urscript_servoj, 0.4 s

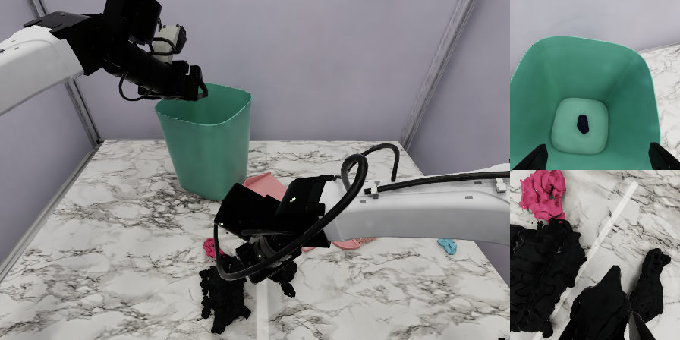R joints 68 112 86 -47 15 31, 210 -18 82, 35 16 -92, 54 -84 6, 36. L joints -29 111 121 -48 -1 -12, 472 145 321, 71 -34 -61, -34 -93 13, 78. Camera -90 -1 568, 77 -1 -64, 0 -100 1
servoj([1.1838, 1.9595, 1.5025, -0.8235, 0.2563, 0.5421]) # right
rq_move(157) # right
servoj([-0.5085, 1.9388, 2.1153, -0.8454, -0.0254, -0.2163]) # left
rq_move(43) # left

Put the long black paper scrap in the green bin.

servoj([1.1441, 1.8708, 1.5967, -0.8017, 0.3451, 0.3334]) # right
rq_move(255) # right
servoj([-0.5511, 1.7772, 1.9334, -0.8732, -0.0794, -0.3910]) # left
rq_move(41) # left
